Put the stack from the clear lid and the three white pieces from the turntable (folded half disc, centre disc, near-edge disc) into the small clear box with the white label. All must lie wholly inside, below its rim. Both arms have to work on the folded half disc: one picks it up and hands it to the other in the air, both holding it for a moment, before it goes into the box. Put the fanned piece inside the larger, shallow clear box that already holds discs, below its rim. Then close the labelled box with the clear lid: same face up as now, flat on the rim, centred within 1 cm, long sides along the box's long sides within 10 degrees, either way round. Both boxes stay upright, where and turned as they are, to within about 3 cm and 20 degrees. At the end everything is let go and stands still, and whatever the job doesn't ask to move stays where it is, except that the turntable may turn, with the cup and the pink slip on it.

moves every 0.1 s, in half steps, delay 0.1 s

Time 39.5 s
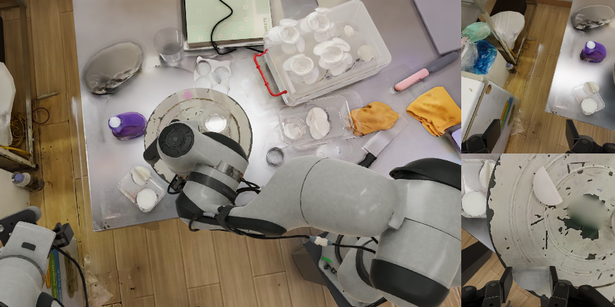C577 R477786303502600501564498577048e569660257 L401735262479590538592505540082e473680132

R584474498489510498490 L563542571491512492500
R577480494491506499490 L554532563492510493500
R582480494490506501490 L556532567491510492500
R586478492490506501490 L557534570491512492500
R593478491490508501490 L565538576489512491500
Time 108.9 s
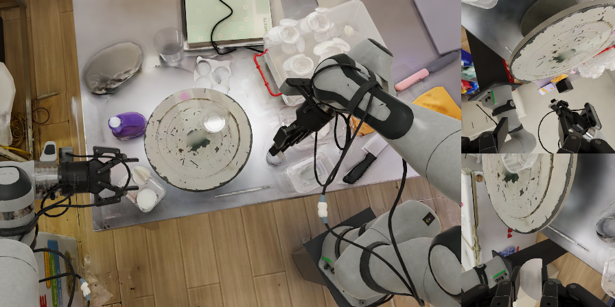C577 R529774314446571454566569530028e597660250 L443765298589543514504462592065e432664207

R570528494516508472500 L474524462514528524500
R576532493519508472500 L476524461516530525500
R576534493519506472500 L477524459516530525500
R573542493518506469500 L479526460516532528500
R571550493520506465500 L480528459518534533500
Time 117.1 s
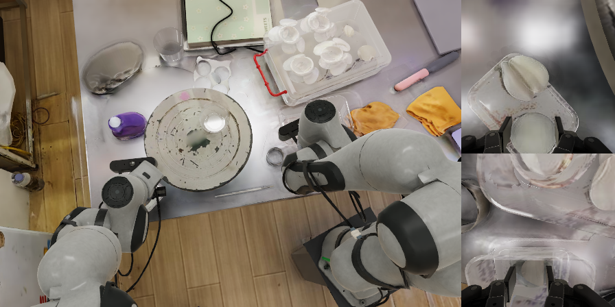C577 R558821311510598481590500544040e579659263 L436825295499599514599499511056e440669220

L502504497
L502504497
L502504497
L502504497
L502504497
L502504497
L500504496
L500504496
L500504496
L500504496
L500504496
L500504496
L500504496
L500504496
L502494497
L501486498
L501476498
L500468500
L500468500
L500468500
L498468499
L497468498
L494468499
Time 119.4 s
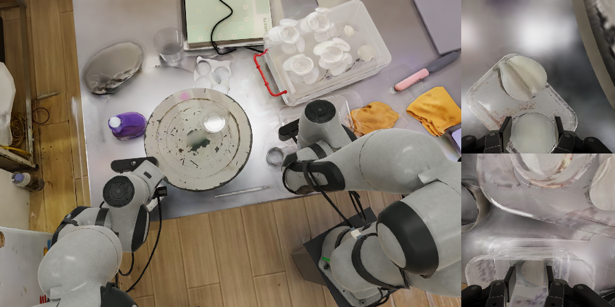C577 R558821311510598481590500544040e579659263 L437825295500599514599499510056e441669220

L494474499
L497482498
L499492495
L501498494
L500500493
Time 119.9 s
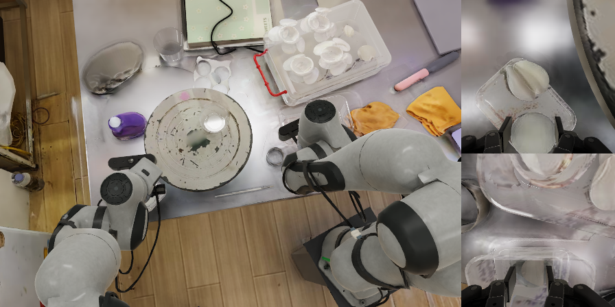C577 R558821311510598481590500544040e579659263 L436821295499599514599499511056e441667217

L500500493
L500500493
L500500493
L500500493
L501500494
L501500494
L500498496
hold
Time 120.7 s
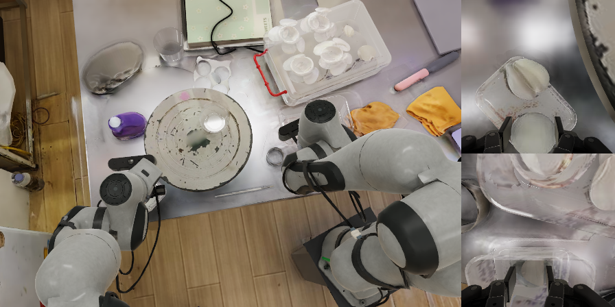C577 R558821311510598481590500544040e579659263 L436822295499599513599499511056e441667217

hold
hold
hold
hold
hold
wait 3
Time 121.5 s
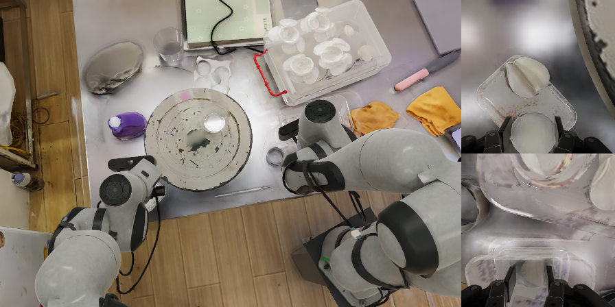C577 R558821311510598481590500544040e579659263 L436821294499599513599499511056e441666216

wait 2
R500478500 L497482494
R500456500 L491462483
R498422503504504500500 L485436473
R495396509508508502500 L481418464
R493366517515514502500 L489390459499498502500
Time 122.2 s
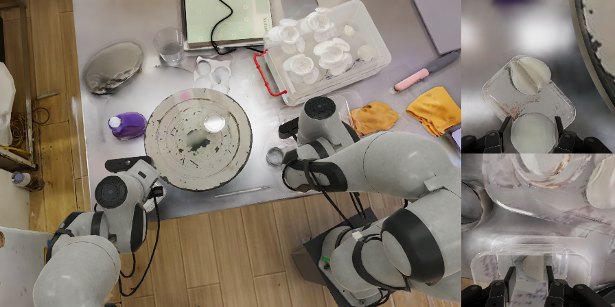C577 R557817312510598480590500543040e582659258 L435817293500599514599498511056e443664211

R491348520521520503500 L498372460499496502500
R499338525526526503500 L518356464499494502500
R509338528529528503500 L534350469501492503500
R532360528527528502540 L558378483501492503500
R550384529525526501540 L579412495502490501500
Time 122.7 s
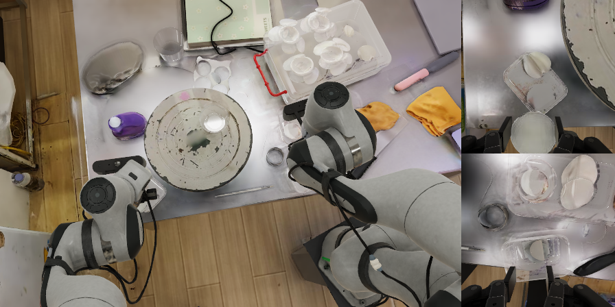C577 R554791317506599490595497530040e594663231 L436794288500599514599499514056e451659188

R564404530522524499540 L595442504500490500500
R557438521515516497536 L572470507498492499500
R567448524513514494523 L574486515497492498500
R579450527513514494510 L579490523498490496500
R592444532514516492500 L595490532498490496500
